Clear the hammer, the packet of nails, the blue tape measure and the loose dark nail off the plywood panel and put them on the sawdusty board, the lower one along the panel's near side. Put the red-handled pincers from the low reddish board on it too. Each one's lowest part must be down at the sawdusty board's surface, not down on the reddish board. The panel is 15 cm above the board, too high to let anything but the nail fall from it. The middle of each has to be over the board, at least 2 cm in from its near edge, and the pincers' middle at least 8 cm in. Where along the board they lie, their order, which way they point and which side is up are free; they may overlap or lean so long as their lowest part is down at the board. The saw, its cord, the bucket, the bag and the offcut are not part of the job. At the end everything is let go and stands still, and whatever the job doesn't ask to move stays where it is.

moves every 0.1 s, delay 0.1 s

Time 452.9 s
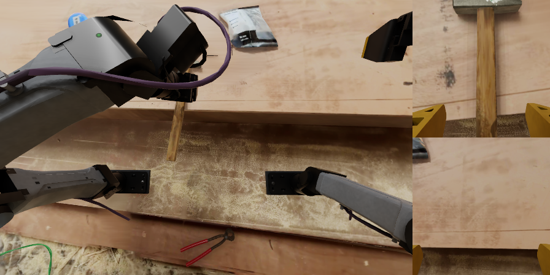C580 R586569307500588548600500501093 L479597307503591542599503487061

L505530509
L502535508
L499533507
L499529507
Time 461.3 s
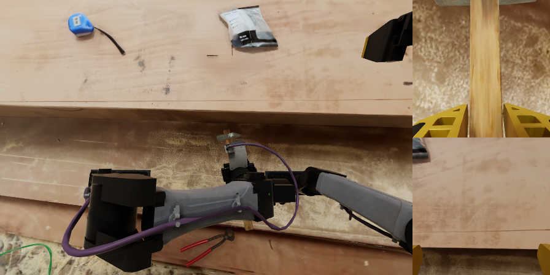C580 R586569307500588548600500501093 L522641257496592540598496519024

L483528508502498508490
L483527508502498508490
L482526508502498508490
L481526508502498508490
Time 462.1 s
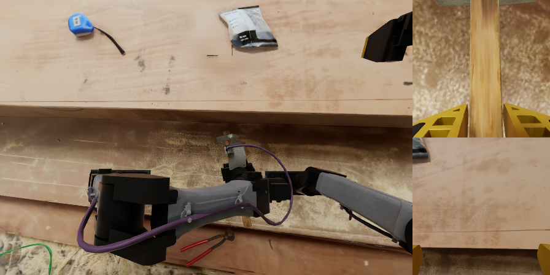C580 R586569307500588548600500501093 L522646257496592540598496519024

L481517508502498508490
L481517508502498508490
L481516508502498508490
L481516508502498508490
L480516508502498508490
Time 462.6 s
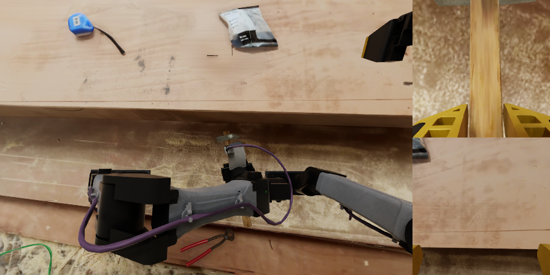C580 R586569307500588548600500501093 L522646257496592540598496519024

L480516508502498509490
L480516508502498509490
L480516508502498509490
L480516508502498509490
L480516508502498509490
L481515508502498508490
L484510506502499507490
L489505503500499505490
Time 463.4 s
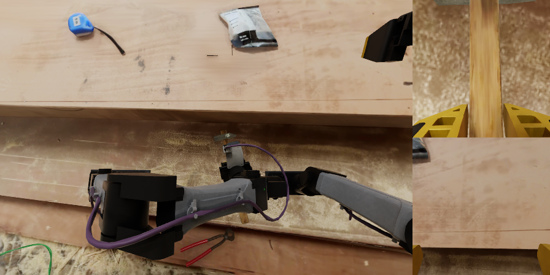C580 R586569307500588548600500501093 L519649258492591542598499520024

L491504501500500504490
L491504501500500504490
L491504501500499504490
L491504501500499504490
L491504501500500504490
L491504501500500504490
L491504501500499504490
L491504501500499504490
L491504501500500504524
L491504501500500504524
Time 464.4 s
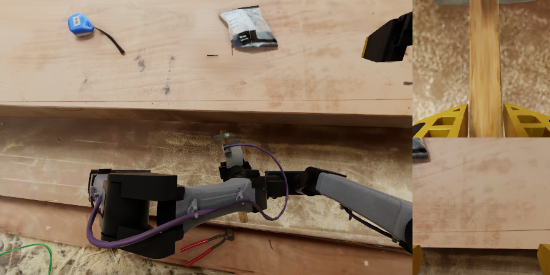C580 R586569307500588548600500501093 L519649258492591542598499520025

L491504501500499504520
L491504501499500504500
L491504501499500504500
L491504500499500504500
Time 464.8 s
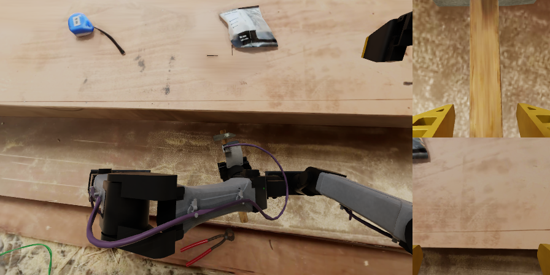C580 R586569307500588548600500501093 L519649259492590542598499521046

L492489496499500504500
L493473492499500504500
L491455492499500503500
L492439493
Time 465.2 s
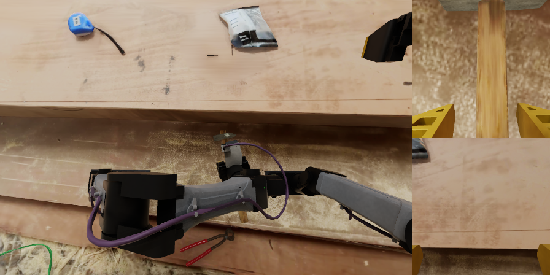C580 R586569307500588548600500501093 L518648259489590542598502522046

L479435505500499500500
L466437517500498500500
L458451524500498502507
L453465529500498505507
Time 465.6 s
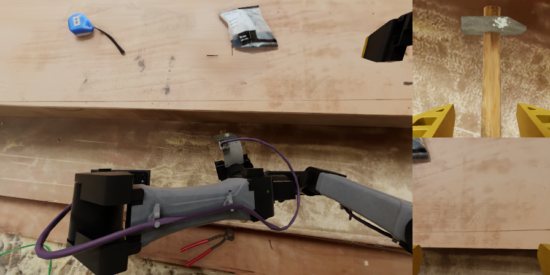C580 R586569307500588548600500501093 L515631261491590542597498524047

L455474528500500506500
L468483515499503506500
L470481515499503504500
L470478517500503503500
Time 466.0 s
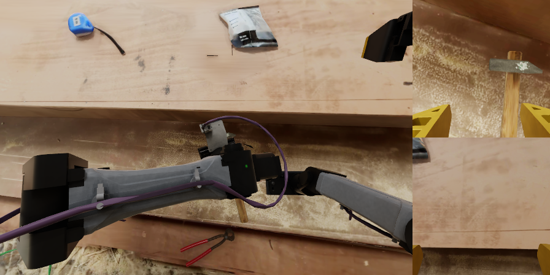C580 R586569307500588548600500501093 L504623271487590542596500529052

L463475522500502503500
L471478517500502503500
L471478516500503503507
L469480516499504504507
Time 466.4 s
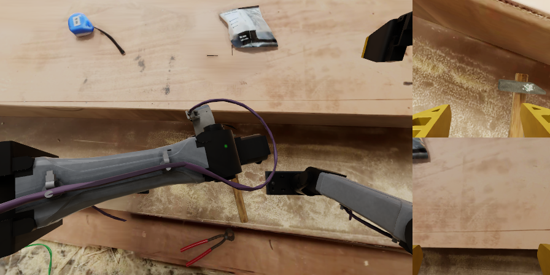C580 R586569307500588548600500501093 L496617278487590542595499532055

L463478520499503504500
L470481515499503503500
L471480514499503503500
L469482515499504504500
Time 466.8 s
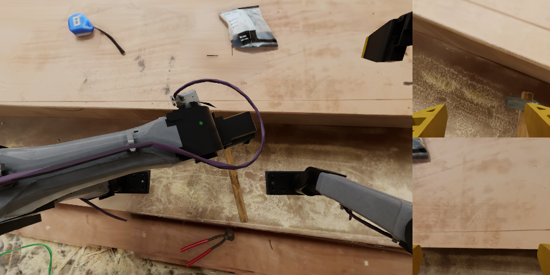C580 R586569307500588548600500501093 L488612285486589542594499534059

L464480519499503504500
L470483514499503504500
L471482513499504503507
L470484515499504503507
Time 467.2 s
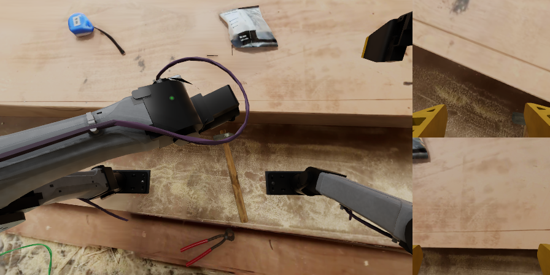C580 R586569307500588548600500501093 L480608292484589542593500537060

L465481520499503503500
L472485513499503502500
L474486512499505503500
L473486515499505502500
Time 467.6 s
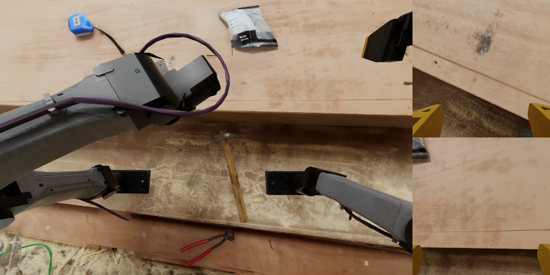C580 R586569307500588548600500501093 L471603299482589542592501539065

L467484520499504502500
L475486515499503501500
L478486514499505500507
L479486517499505499507
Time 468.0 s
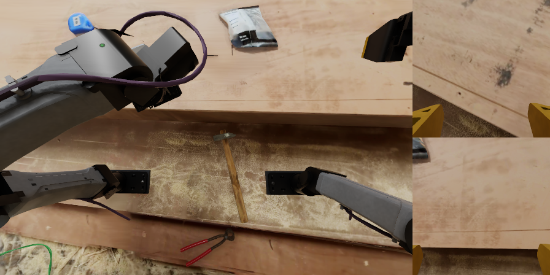C580 R586569307500588548600500501093 L461601306478588541591504541068

L473483523500504498500
L483483517501504497500
L487481519502506495500
L488481523503506494500
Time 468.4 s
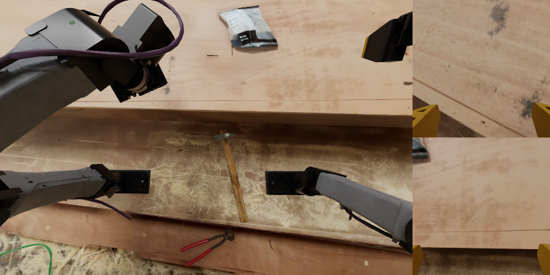C580 R586569307500588548600500501093 L451599312473588538590509543071

L480480529503505494500
L488481523504505494500
L491483525504506494507
L490485528504506494507
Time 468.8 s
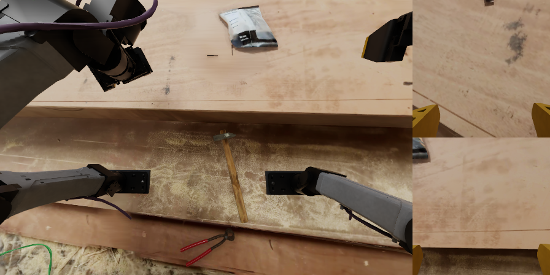C580 R586569307500588548600500501093 L442597317472589537588509546073

L483485534505505494500
L490488529505505495500
L492492530504507496500
L490494534503507496500
